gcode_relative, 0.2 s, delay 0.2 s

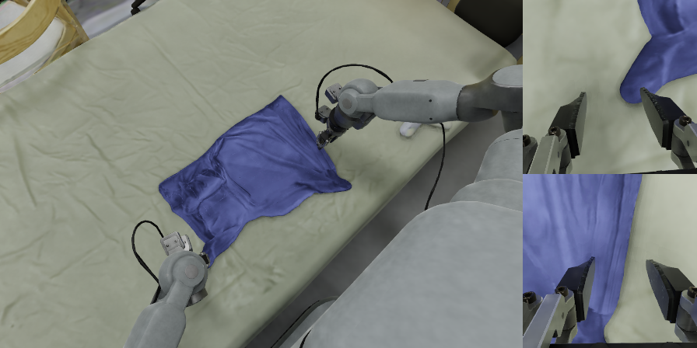R 410 -484 53, 13 -1 -99, -12 -99 -1, 46. L 396 65 55, 24 -8 -97, -29 -96 1, 46. Camera 118 65 1093, 31 -29 -91, -68 -73 0

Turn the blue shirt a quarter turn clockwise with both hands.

T1 G91 G1 X0.3 Y-3.1 Z-2.0 A0.2 B0.9 C-0.4 S44.9
T2 G91 G1 X1.1 Y-3.6 Z-1.5 A0.7 B0.4 C0.3 S45.3
